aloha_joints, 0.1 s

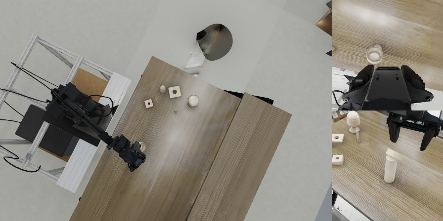R joints -16 -11 26 2 76 -32, 236 -62 153, -2 -1 -100, 25 -97 1, 50. Camera 316 24 1374, -4 8 -100, 91 42 0
[-0.287, -0.194, 0.446, 0.037, 1.321, -0.564, 1.00]

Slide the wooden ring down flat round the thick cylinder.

[-0.248, -0.268, 0.509, 0.027, 1.347, -0.440, 1.00]
